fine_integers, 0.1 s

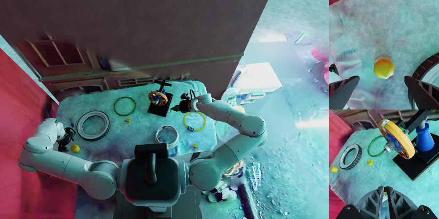R 459 -122 229, 29 70 -66, 50 -70 -51, 7. L 304 545 96, 0 -1 -100, 99 -15 0, 72. Camera -169 -33 1320, 50 -3 -86, -5 -100 0
45897,-12221,22945,-23166,-5000,-6137,697,30380,54461,9641,23777,20427,-33,7200

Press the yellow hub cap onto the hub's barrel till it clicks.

46781,-10982,22885,-24029,-4124,-7118,0,30371,54504,9642,23796,20437,-40,7290
